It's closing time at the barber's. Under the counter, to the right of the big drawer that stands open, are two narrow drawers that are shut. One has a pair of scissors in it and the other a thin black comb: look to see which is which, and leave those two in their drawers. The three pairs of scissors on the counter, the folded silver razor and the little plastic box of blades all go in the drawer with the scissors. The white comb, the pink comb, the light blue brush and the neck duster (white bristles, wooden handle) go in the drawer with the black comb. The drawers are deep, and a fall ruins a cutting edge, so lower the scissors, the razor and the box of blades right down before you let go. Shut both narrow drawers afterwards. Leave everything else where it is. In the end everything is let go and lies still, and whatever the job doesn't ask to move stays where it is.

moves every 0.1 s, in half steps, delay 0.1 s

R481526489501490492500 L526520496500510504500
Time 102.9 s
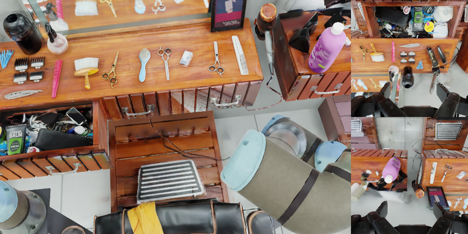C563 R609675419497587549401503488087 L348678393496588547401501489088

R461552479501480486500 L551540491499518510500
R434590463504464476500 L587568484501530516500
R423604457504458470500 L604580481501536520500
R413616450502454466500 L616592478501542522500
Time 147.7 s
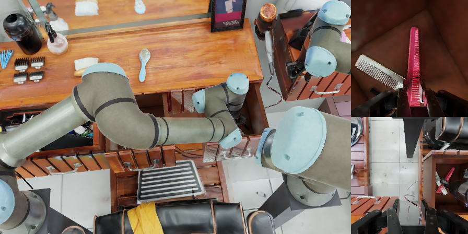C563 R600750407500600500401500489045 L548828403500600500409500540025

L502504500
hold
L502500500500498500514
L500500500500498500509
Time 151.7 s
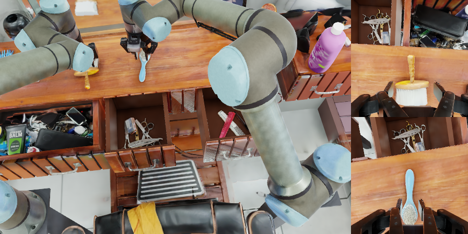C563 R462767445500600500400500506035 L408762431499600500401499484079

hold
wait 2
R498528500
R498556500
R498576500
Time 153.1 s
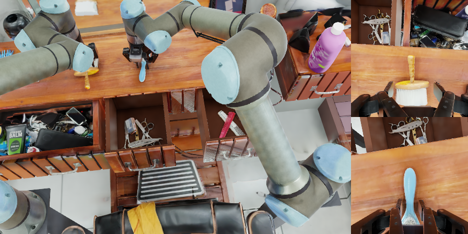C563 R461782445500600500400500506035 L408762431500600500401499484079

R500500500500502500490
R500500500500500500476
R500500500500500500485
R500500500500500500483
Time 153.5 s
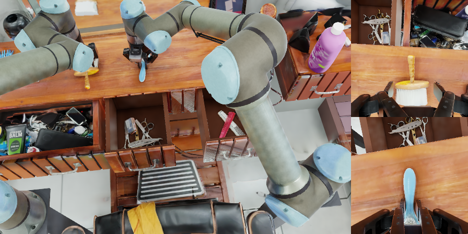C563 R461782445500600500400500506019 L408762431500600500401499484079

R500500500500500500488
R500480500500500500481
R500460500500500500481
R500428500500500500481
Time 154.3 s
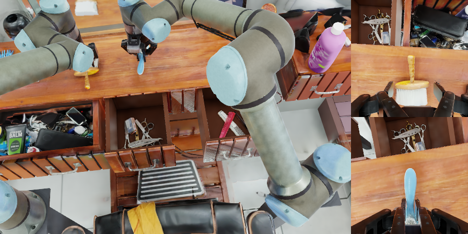C563 R462767445500600499400500506019 L408762431500600500401499484079

R498476502
R498492500
R500494500
R500494500
R500496500
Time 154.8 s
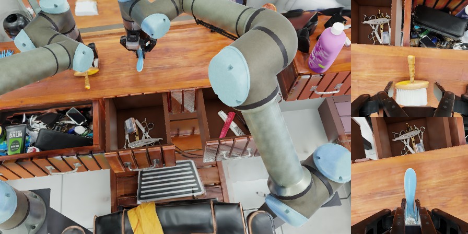C563 R461764445500600500400500506019 L408762431500600500401499484079

hold
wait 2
R531500484500506500490
R562500470500510500490
R606500447500518500490
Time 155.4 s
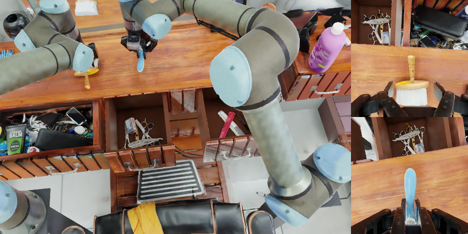C563 R466764442500600500400500509019 L408762431500600500401499484079

R622498440500520500490
R639500429500522500490
R637500431500522500490
R639502429500522500490
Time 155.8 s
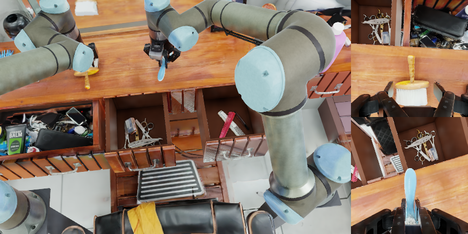C563 R490764430500600500402500522019 L408762431500600500401499484079

R637502431500522500490
R639502431500522500490
R639502431500522500490
R639500431500522500490 L500520500500498500460
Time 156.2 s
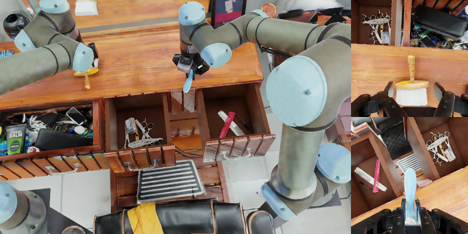C563 R515764418500600500406500535019 L408762431500600500401499484079

R637500431500522500490 L500540498500498500460
R637500431500522500490 L498570496500496500460
R637502431500522500490 L498584494500496500470
R629516437500520500490 L496582496500496500485
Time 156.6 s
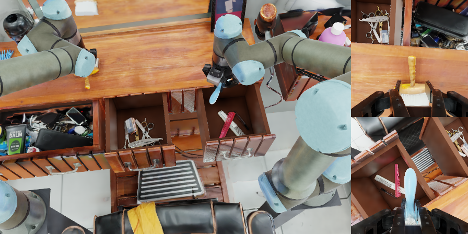C563 R540764405500600500412500548019 L408772430500600500402500482038

R618528442500518500490 L498568496
R575562463500512500490 L498540498
R539586481500506500490 L498522498
R508614495 L500508500
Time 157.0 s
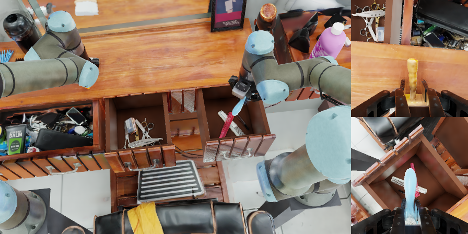C563 R555773397500600500417499555019 L407780430500600500402500481034

R504620496 L500506500
R502636498 L500504500
R502648498
R502658496 L500502500500500500487
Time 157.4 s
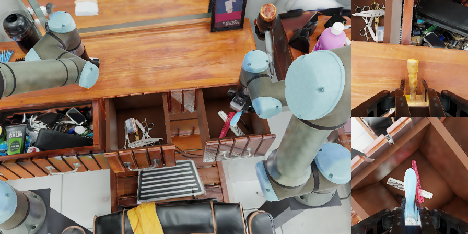C563 R556796397500600501417499555019 L407781430500600500402500481034

R500658496 L500502500500500500487
R500636496 L500500500500500500472
R500614498 L500500498500500500484
R500568500 L498500500500500500482
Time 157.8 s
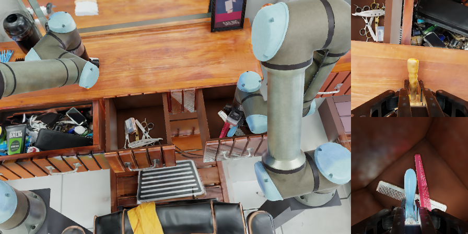C563 R556821397500600500417500555019 L407781430500600500402500481014

R500540498 L498500500500500500489
R500516498 L502468500500500500487
R500514498 L506436498500500500487
R500508500 L543408491
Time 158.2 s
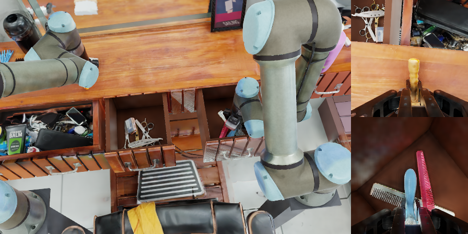C563 R556827397500600500417500555019 L408776430500600500402500481014

R500504500 L577408483500504500490
R500502500500500500514 L620440474500506500490
R500500500500500500511 L634474471500508500490
R500470500500500500511 L645502468500508498490
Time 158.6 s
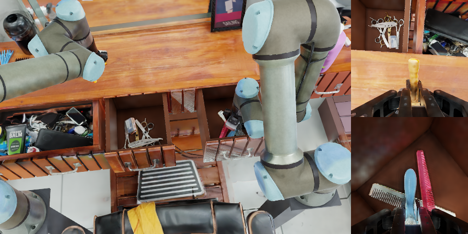C563 R556827397500600500417500555027 L425765425499600500401499484014

R500440498 L645504468500508500490
R500394500 L645506468500508500490
R500374500 L645506466502508500490
R500356502 L643508466502508500490
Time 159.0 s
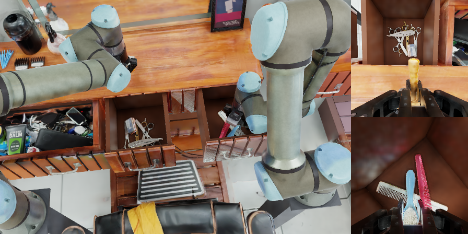C563 R556811397500600500417500555030 L451766419500600500401500489014

R500358500 L645506466500508500490
R500356502 L645506468500508500490
R500356502 L645506468500508498490
R514358507500494500500 L645508466500508500490
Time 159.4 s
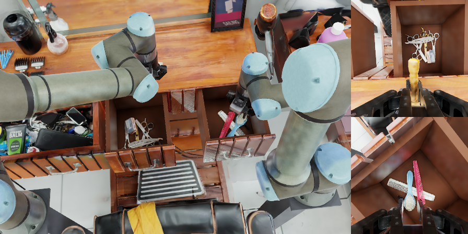C563 R556786397500600500417500555030 L477767413500600500400500494014

R528362508500488500500 L645508466500508500490
R565382516500472500500 L645508466500508500490
R591400520502460500500 L643506466500506500490
R618430528502446500500 L645506468500506500490
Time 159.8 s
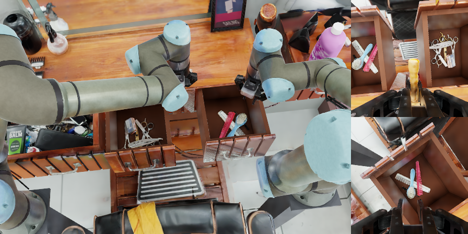C563 R565764399500600499409500542030 L503769407500600500400500499014

R626442531502442500500 L645506466500508500490
R632454531500440500500 L643508466500508500490
R632454529500442500500 L643508466500508500490
R613462526500450500500 L622508472500506500490
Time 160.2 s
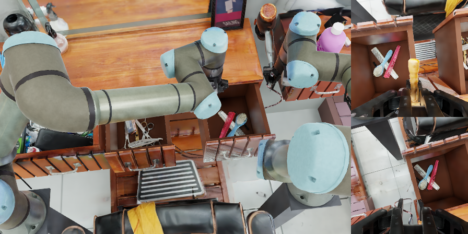C563 R589754404500600500400500507030 L529770401500600500400500504014

R593468520500458500500 L602506477
R549482511500478500500 L555504488
R522492505500492500500 L524502494
hold
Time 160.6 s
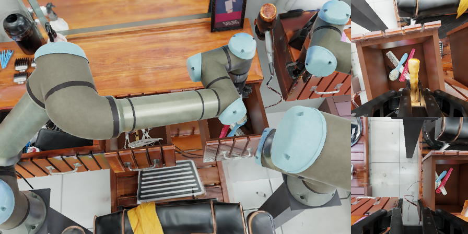C563 R600750407500600500401500489030 L542771398500600500400500506014

hold
hold
L504526496500484500490
L509554493500466500490
L507598492500468500490
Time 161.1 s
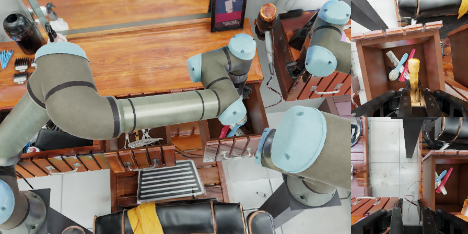C563 R600750407500600500401500489030 L543774397500600500400500497014

L504622496500482500490
L500638498
L500640498
L498638498
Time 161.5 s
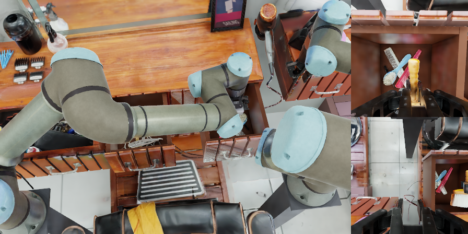C563 R600750407500600500401500489030 L543797397500600500401500489014

L500638500
L500616500
L500598500
L502556500
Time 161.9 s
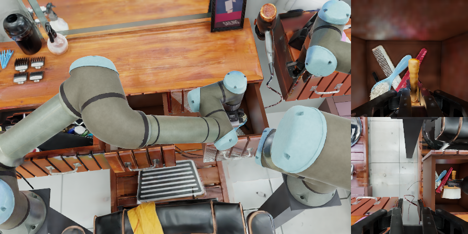C563 R600750407500600500401500489030 L543819397500600500401500489014

L502534500
L502512500
L502510500
L502504500
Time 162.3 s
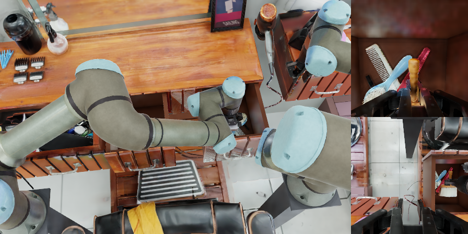C563 R600750407500600500401500489030 L543824397500600500401500489014

hold
L502500500500500500514
L502500500500500500512
L502466500500500500512
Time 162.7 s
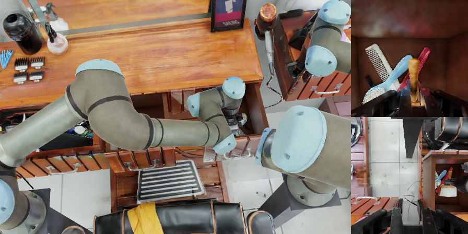C563 R600750407500600500401500489030 L543824397500600500401500489021

L500434500500500500505
L500384500
L500362500
L500344500
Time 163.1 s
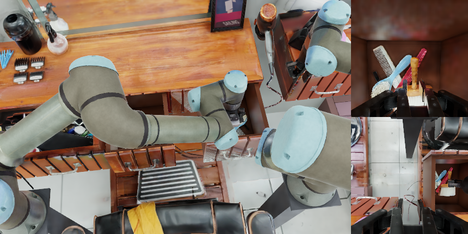C563 R600750407500600500401500489030 L543807397500600500401500489026

L500344500
L500344500
L502344502
L502366502
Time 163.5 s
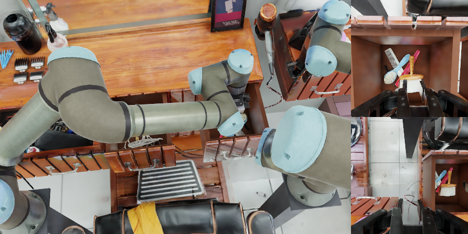C563 R600750407500600500401500489030 L543780397499600500401499489026

L502388502
L500438500
L500470500
L500496500
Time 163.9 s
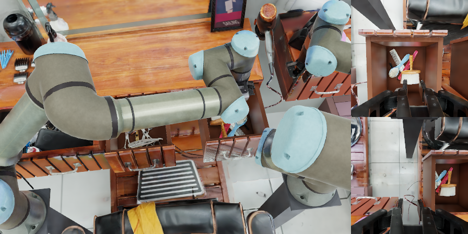C563 R600750407500600500401500489030 L543766397500600500401499489026

hold
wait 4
R475508478 L475500484
R453516459 L450502471
R417528426 L409504446
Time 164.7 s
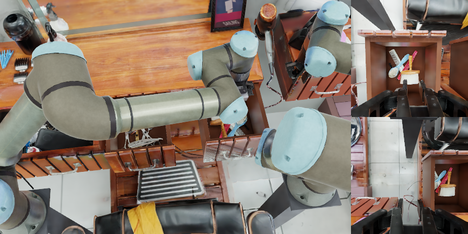C563 R597751404500600500401500489030 L539766394500600500401500489026

R402534413 L392506435
R387538398 L373508423
R387540398 L373508423
R385540396 L371508421
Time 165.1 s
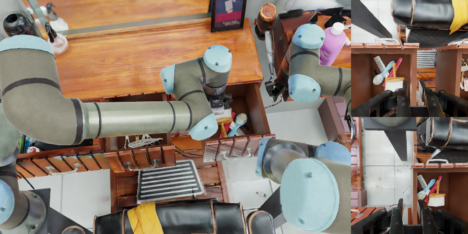C563 R578758387500600500401500489030 L518768382500600500401500489026

R385540398 L371506421
R385540398 L371506421
R385540398 L371508421
R387546398 L371508421
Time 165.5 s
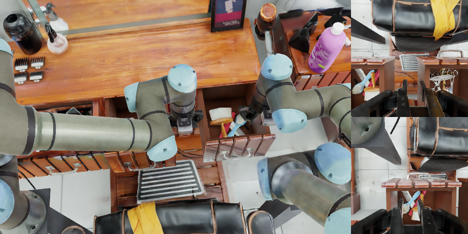C563 R556765369499600500401499489030 L494769367500600500401500489026

R390548400 L371508421
R419570428 L371508421
R445586454 L371508421
R479602487 L382522430
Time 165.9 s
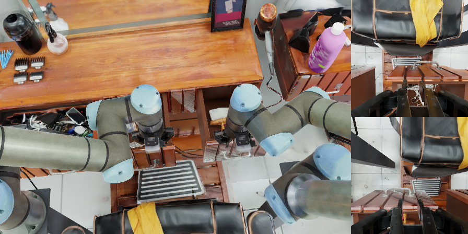C563 R540776356499600500401499489030 L471770353500600500401500489026

R490604497 L396536441
R501580516 L434568467
R500552526 L465588488
R500520534 L490596505
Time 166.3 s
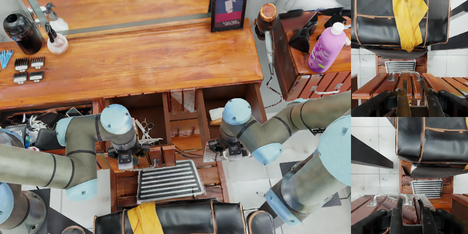C563 R539791357500600500401500489030 L457780345500600500401500489026

R496508532 L493588512
R495500546 L496554524
R494500562 L496530532
R489500601 L495506538
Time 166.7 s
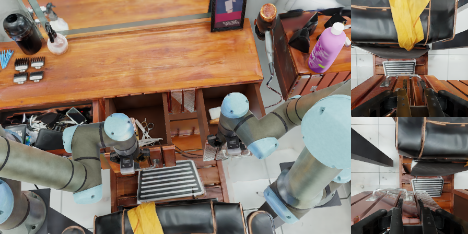C563 R538792365500600500401500489030 L456792349500600500401500489026

R488500621 L496504536
R484500641 L494500556
R486500641 L491500578
R484500641 L488500611
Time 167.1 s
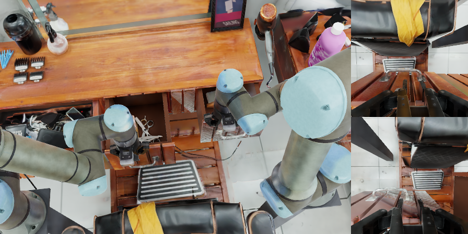C563 R535792388500600500401500489030 L455792358500600500401500489026

R486500641 L486502625
R488500623 L485502639
R491500606 L485502637
R493500568 L485502637
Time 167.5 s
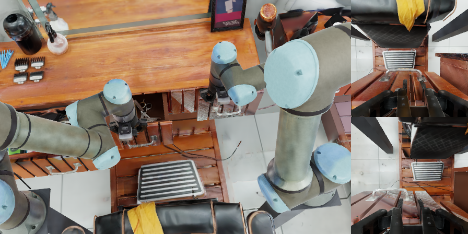C563 R532792411500600500401500489030 L452792381500600500401500489026

R497502544 L485502635
R498502524 L486502615
R499502522 L488502593
R499500516 L492502558
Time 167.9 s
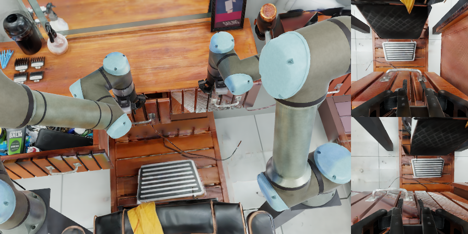C563 R532792418500600500401500489030 L450792403500600500401500489026

R501500508 L495502540
R503488484 L496502524
R506478464 L496502524
R507440454502500500540 L497502516
